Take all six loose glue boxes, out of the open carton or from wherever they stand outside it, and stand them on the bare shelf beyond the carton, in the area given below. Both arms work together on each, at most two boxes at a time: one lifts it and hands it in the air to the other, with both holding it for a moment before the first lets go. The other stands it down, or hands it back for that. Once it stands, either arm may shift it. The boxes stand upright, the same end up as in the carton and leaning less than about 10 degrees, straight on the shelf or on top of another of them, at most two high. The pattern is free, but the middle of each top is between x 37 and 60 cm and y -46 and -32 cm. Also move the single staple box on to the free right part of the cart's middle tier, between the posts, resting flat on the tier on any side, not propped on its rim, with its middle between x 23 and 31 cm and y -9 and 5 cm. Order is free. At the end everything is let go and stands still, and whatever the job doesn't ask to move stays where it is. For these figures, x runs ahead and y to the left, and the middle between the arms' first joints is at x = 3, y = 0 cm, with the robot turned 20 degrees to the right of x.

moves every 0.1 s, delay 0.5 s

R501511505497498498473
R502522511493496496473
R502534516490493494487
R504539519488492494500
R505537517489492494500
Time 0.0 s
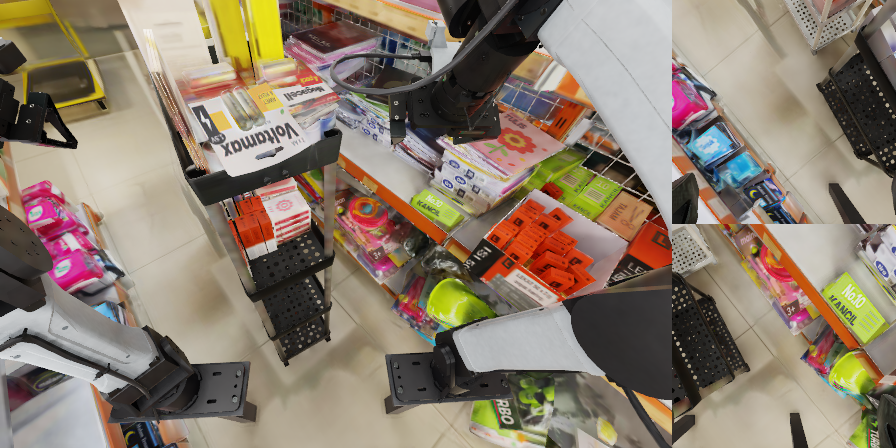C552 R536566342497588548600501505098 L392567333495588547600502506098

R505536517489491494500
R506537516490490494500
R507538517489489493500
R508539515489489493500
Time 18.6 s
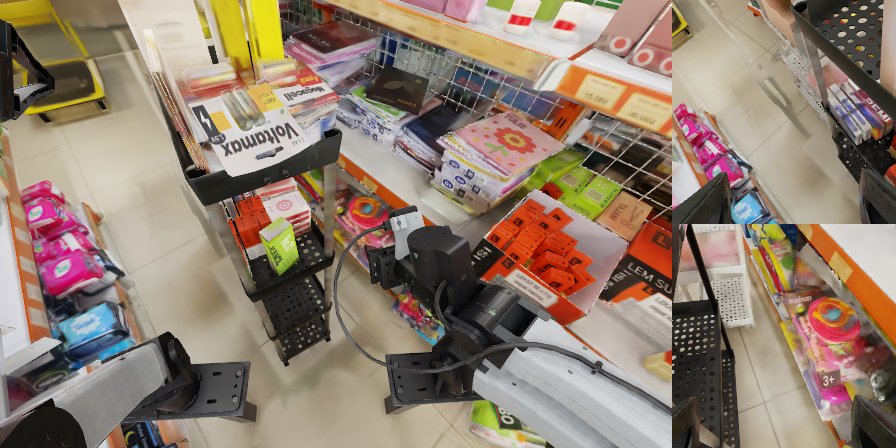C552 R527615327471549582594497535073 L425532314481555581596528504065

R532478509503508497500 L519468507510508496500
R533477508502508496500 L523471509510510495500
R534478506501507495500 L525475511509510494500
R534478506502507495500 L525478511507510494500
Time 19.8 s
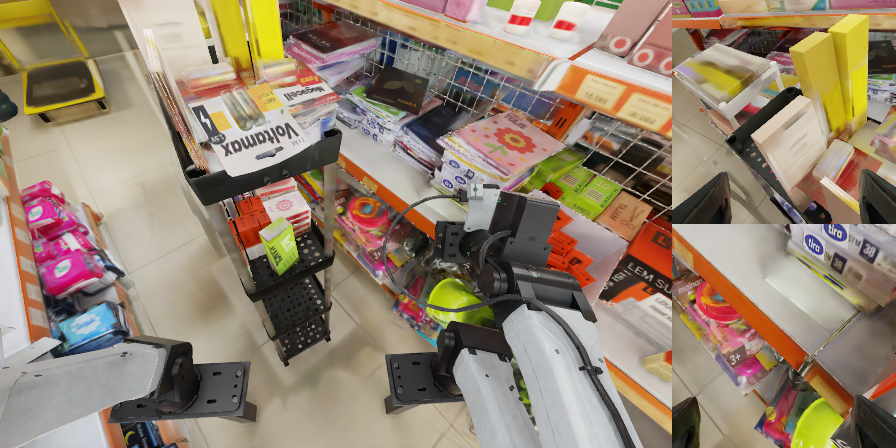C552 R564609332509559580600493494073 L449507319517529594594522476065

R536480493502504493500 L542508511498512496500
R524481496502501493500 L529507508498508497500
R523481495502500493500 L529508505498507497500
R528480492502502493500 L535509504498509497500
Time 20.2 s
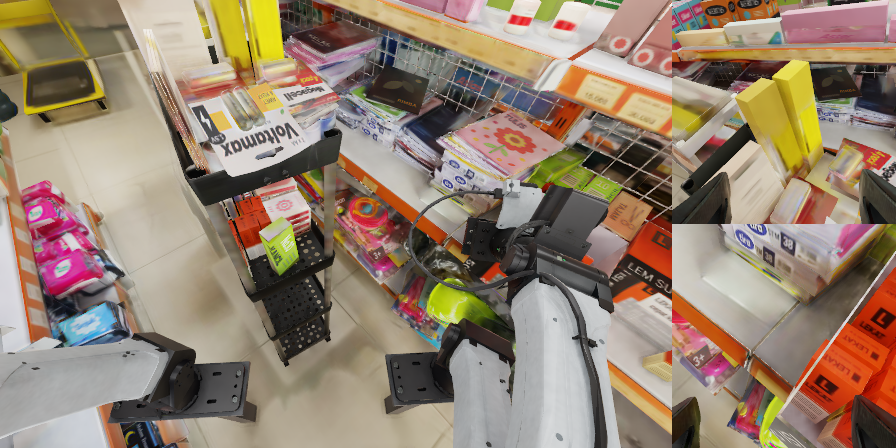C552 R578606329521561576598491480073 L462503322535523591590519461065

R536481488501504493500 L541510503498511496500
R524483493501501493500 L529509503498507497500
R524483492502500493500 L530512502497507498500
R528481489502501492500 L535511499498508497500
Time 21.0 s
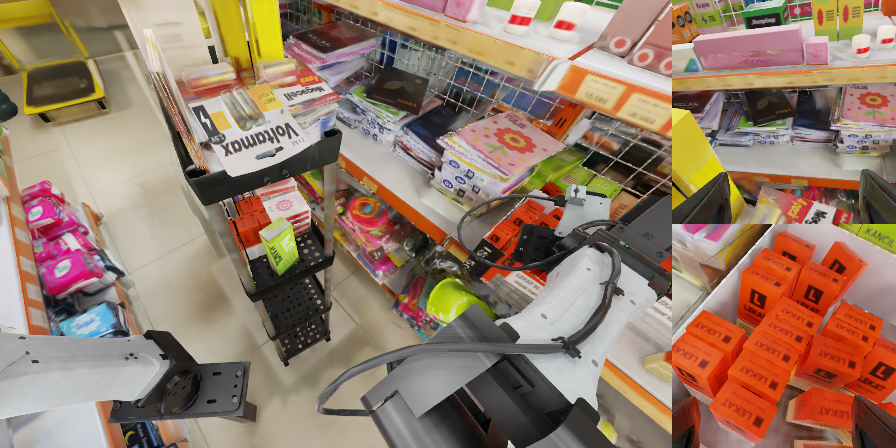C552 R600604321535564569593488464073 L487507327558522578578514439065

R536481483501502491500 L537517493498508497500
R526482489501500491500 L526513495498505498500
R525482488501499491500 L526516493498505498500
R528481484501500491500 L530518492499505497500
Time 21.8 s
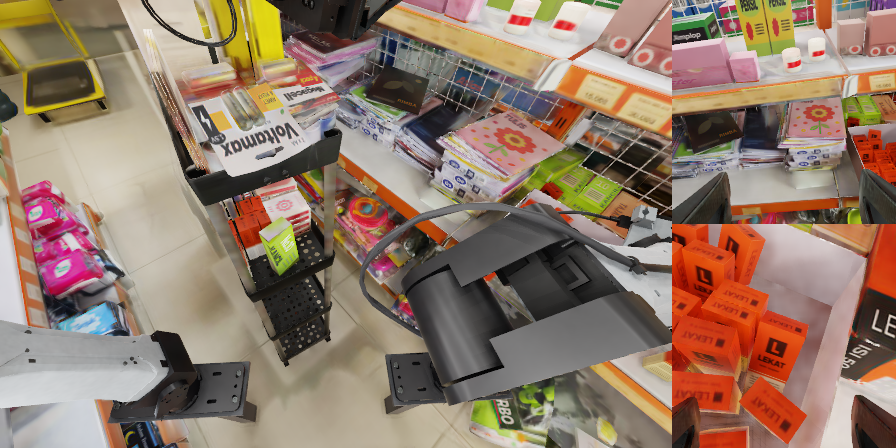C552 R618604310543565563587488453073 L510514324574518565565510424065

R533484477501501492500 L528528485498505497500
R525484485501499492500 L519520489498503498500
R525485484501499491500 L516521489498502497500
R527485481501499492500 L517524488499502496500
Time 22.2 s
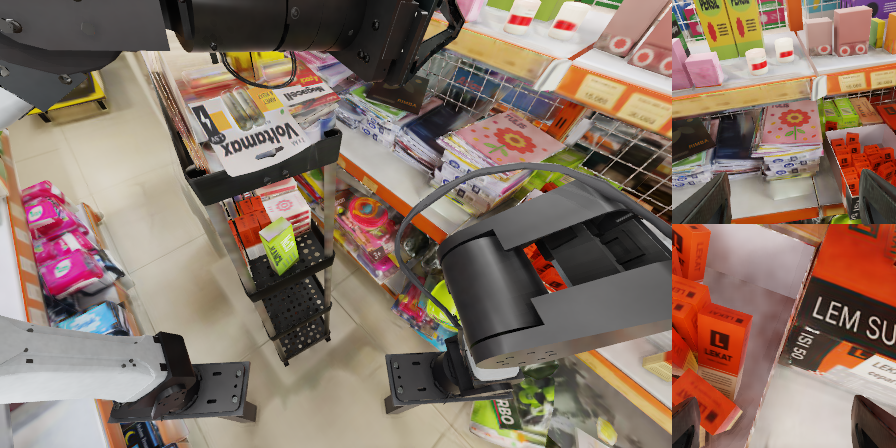C552 R627604303546564561585487449073 L520520321579516559558509419065

R532487475501500492500 L521534485498504497500
R524486483500499492500 L513525489498502499500
R523488484500498493500 L510525489497502499500
R526488481501498493500 L510527488498501497500
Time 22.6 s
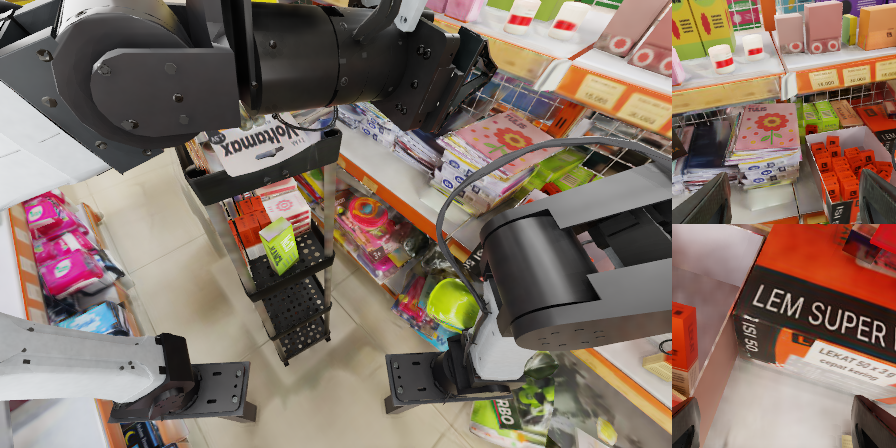C552 R635604296549564559582488445073 L529527317583513554553507416065

R530491475501499494500 L513537485497502498500
R521491483501498494500 L508529489497501499500
R516493489500498495500 L504528491
R514495492501498496500 L504531491498500498500
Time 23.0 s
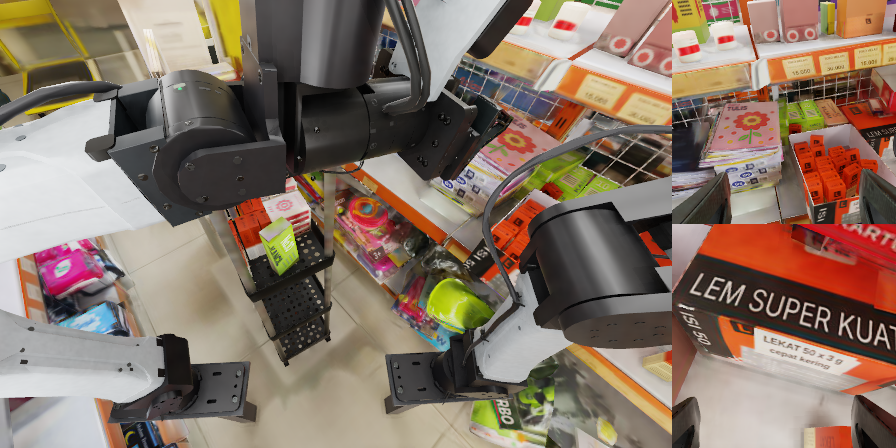C552 R643605288552563559580488442073 L536536314586511550549506413065

R516498489501498497500 L505541489497501500500
R512496491501498497500 L502531491
R508491496500498495500 L500531492
R506487500499497494500 L499535493497499500500
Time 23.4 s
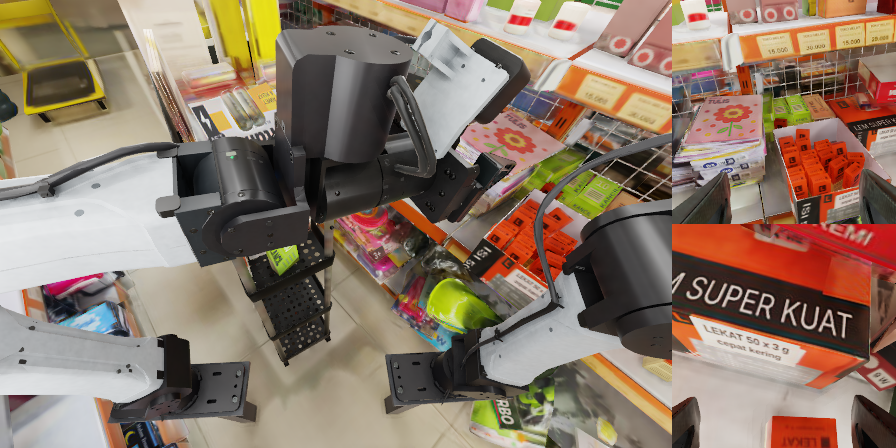C552 R650607281553562558579489440073 L541546310588510547547504412065

R505486501499497494500 L498545492496499502500
R505486501499498494500 L498534494497499502500
R505487501500498495500 L496534495497499502500
R505488501500498495500 L494538496497499502500
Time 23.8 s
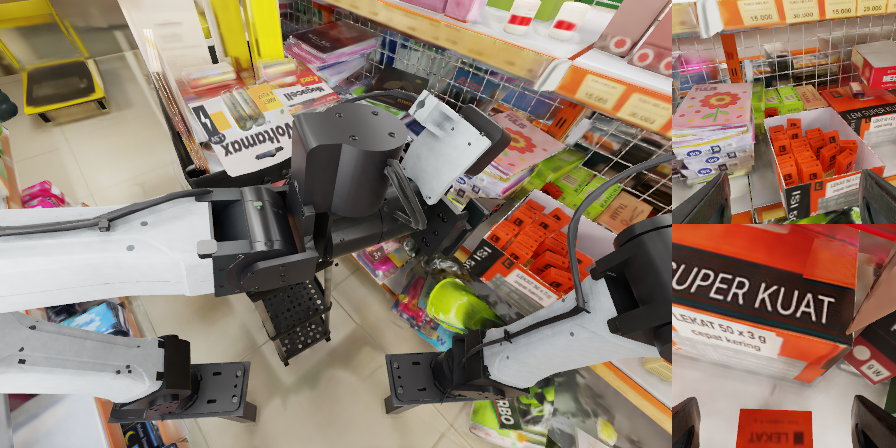C552 R653610278551562559579493439073 L542557307589510545545503411065

R505488501499498495500 L492548495496499503500
R505488501499498495500 L495537495497499503500
R505488500499498495500 L493537496497498504500
R505488500499498495500 L490537496497498503500
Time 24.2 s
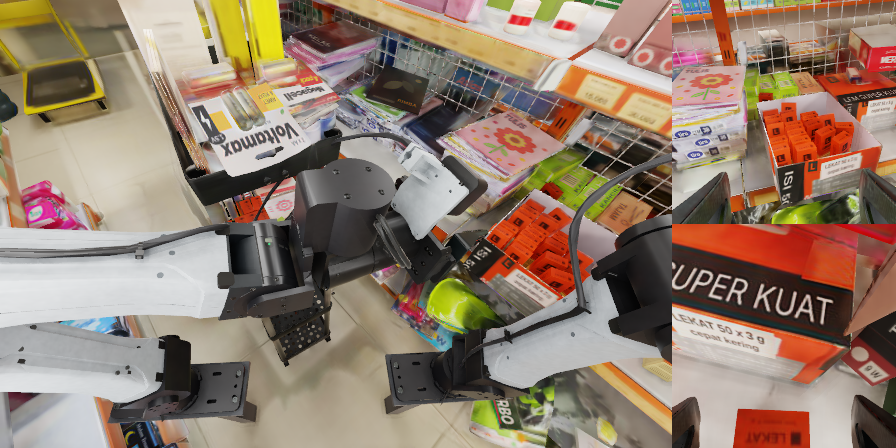C552 R654610278551562559579492440073 L542567305589511545545502411065

R505488500499498495500 L486546497496497504500
R505488501499498495500 L490537497496498504500
R504488501499498495500 L488535498496498504500
R503490501500498496500 L486531498497497503500
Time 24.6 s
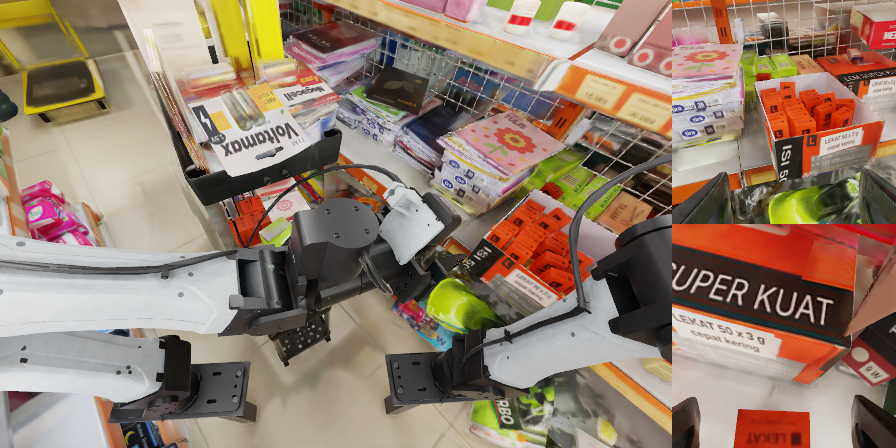C552 R654610278551562560579492440073 L540579303588514544545502411065

R503491501500498496500 L485534498497497504500
R503491501500499496500 L486531499497497504500
R503491501500499496500 L490522499498498502500
R503491500500499496500 L491518499498498502500
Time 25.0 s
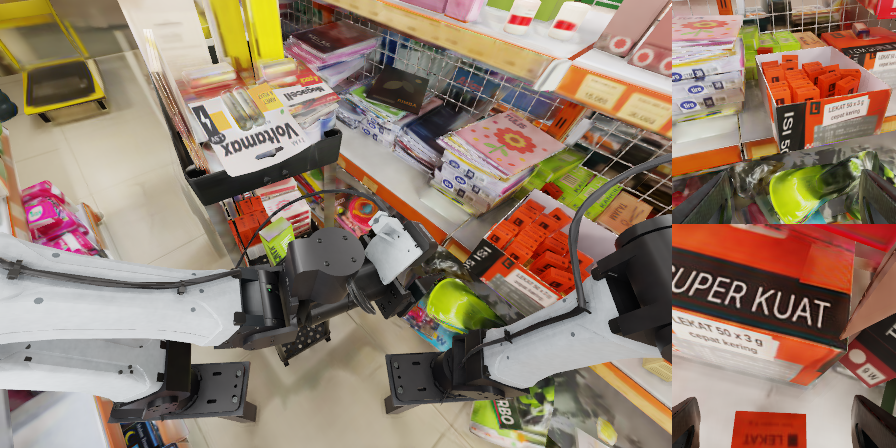C552 R654609278552561559579491440073 L536590303587518545546501411065

R503491500499499496500 L491517500498498502500
R503491500499499496500 L491516500498497502500
R503491500499499496500 L492514501498497501500
R503492500499499496500 L492513501498497501500
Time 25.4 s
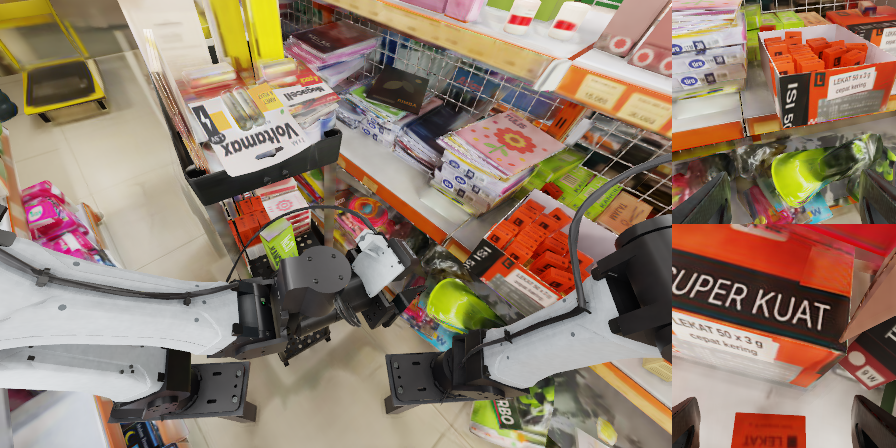C552 R654609278552561560580491440073 L532599302586522546547501412065

R503491500499499496500 L493513501498498502500
R503492500499499497500 L492513501498498502500
R503492500499499497500 L493512501
R503492500500499497500 L494510500
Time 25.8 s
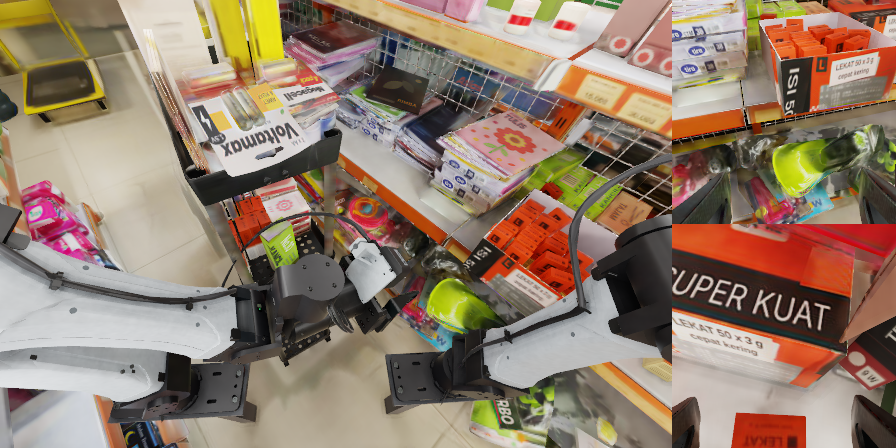C552 R654609278552561560580491440073 L530603302585523547547501412065

R502493500500499497500 L496508500
R501494501 L497505501
R501494500 L497505501
R501494500 L497505501
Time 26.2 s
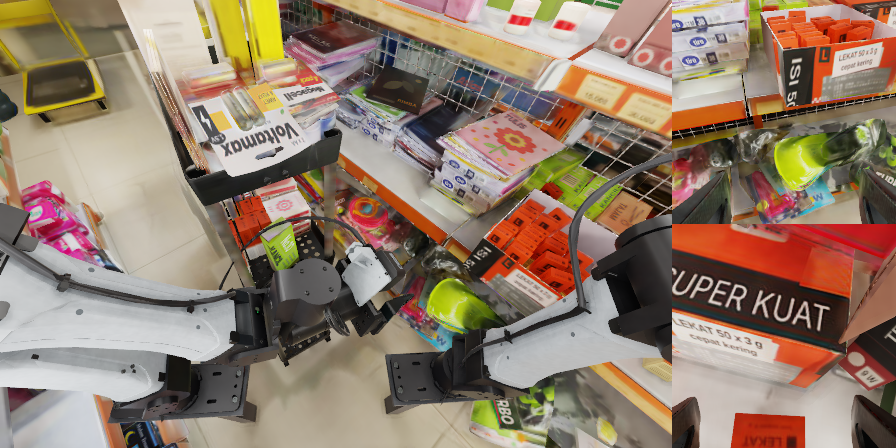C552 R654609278552561560580491440073 L529605301585524547548501412065

R502494500 L497505501
R501494500 L497505502
R501494500 L497504501
R501494500 L497504501
R501494500 L497504501
R501494500 L496504501
R501494500 L496504501
R502495500 L496504501
R502495500 L496504501
R501495500 L497504501
R501495500 L497502502
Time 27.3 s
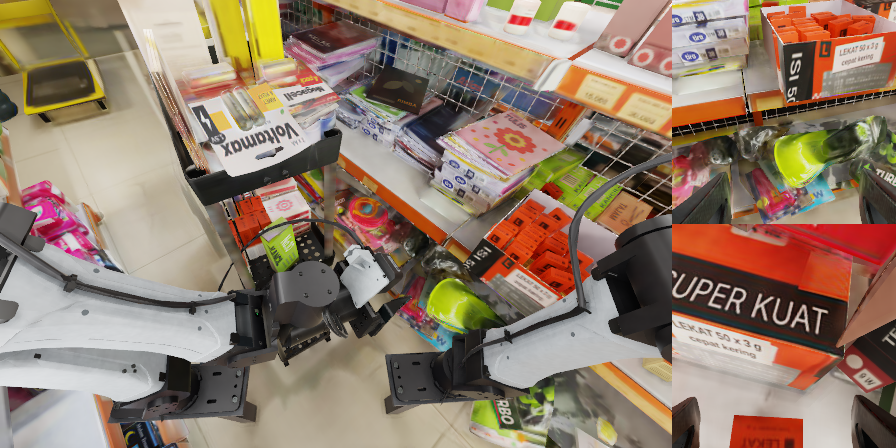C552 R654608278552561560580490441073 L528606301585525547548502412065

R501496500 L498501502
R501495500
R501495500
R501495500
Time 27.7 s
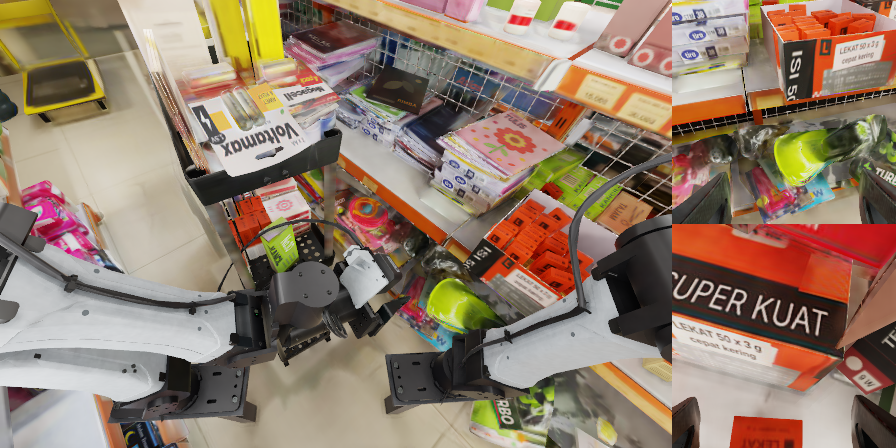C552 R654608278552560561580490441073 L528607301585526547548501412065

R501496500
R501495500
R501496500
R501496500
R501496500
R497496495
R494496492
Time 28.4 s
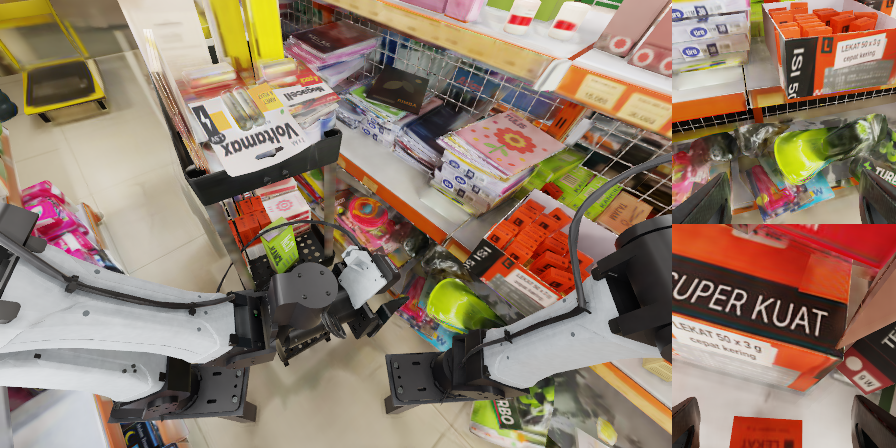C552 R654608278552560561580490441073 L527607301584526547549501413065

R491496490
R490497493
R491498495500499500500
R491500496
R491501496
R491500495
R492500497
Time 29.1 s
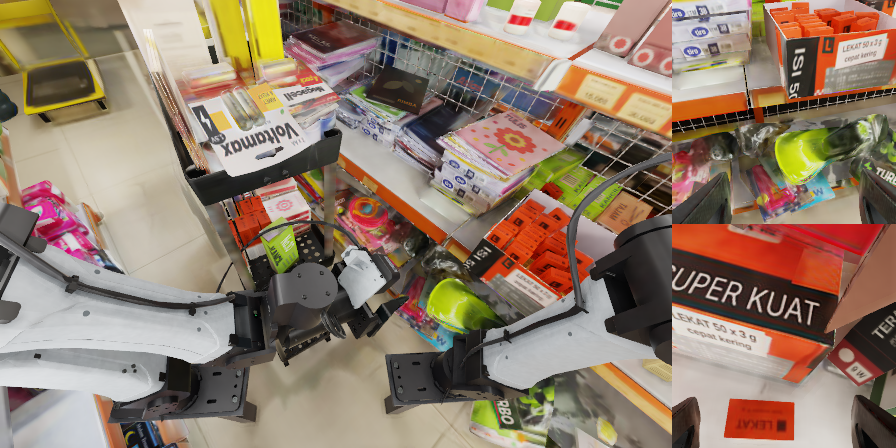C552 R653607275553560560579489440073 L527607301584526547549501413065

R494500500
R495501502
R495501502
R495502502
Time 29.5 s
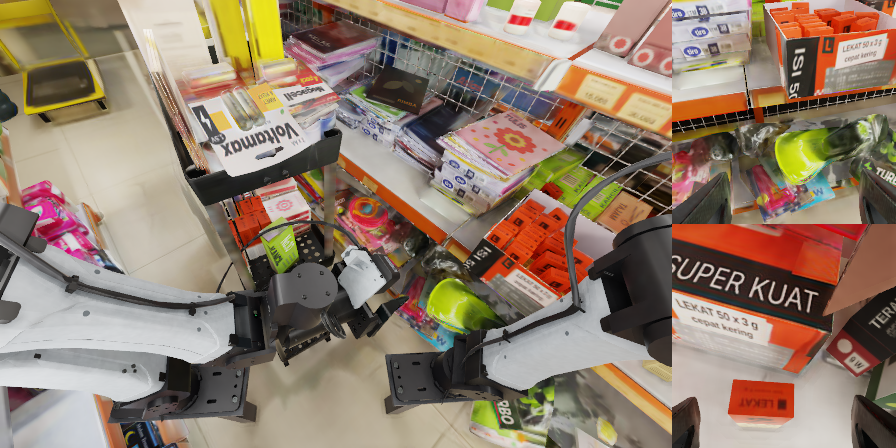C552 R651607273553560560580489440073 L527607301584526547549501413065

R495502502
R495502502
R495502502
R495502502
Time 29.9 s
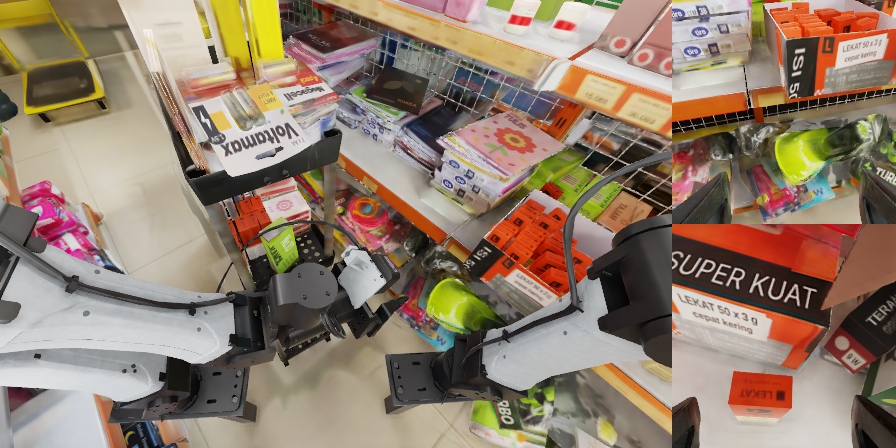C552 R651606272554559560580488441073 L527607301584526547549501413065

R496502502
R496503501
R497504501
R497504501
R497504501
R497504501
R497504501
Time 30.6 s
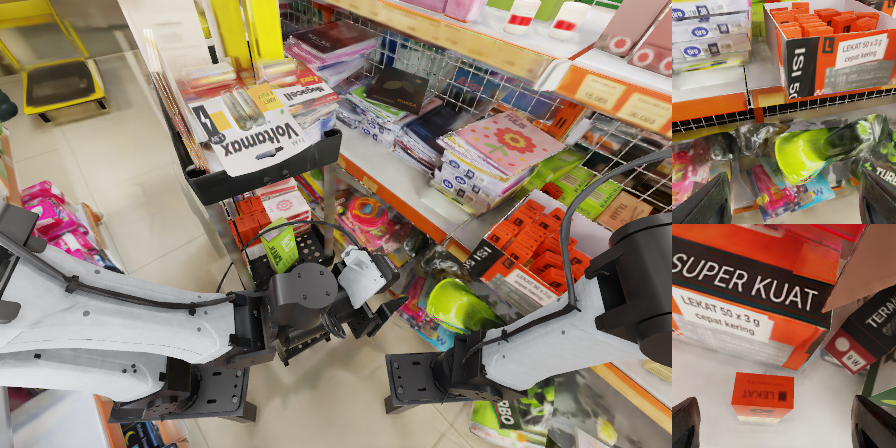C552 R650606272554559560580488441073 L527607301584526547549501413065

R497504501
R497504501
R497504501
R498503501
R499502500
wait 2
R500500500500500501481
R500500501500500500481
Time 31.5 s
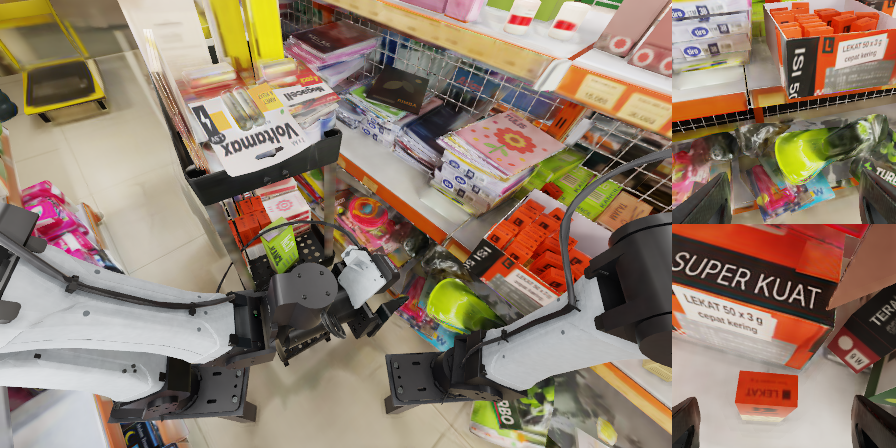C552 R650606272553559560580488441073 L527607301584526547549501413065

R506505508503502504491
R512510515507504508500
R510511513507504508500
R506518510506503510500
R503521505504503510500
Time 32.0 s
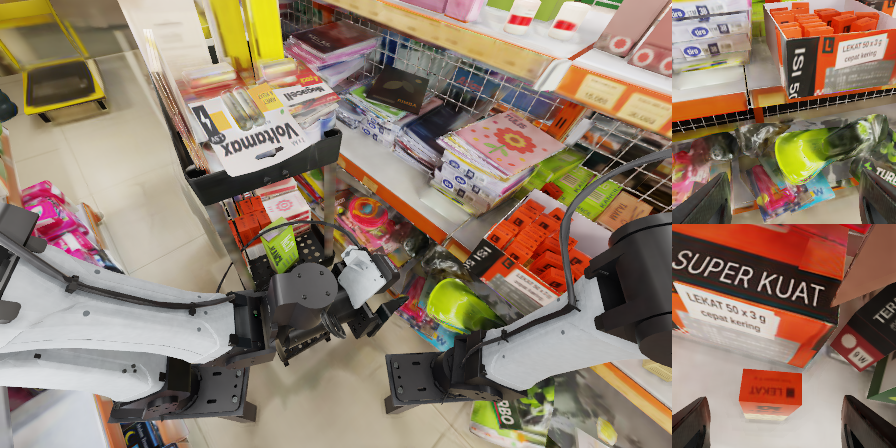C552 R649607273553560561580489441059 L527607301584526548549501413065

R503523504503502509500
R503524504503501509500
R502524503503501508500
R501523503502500508500
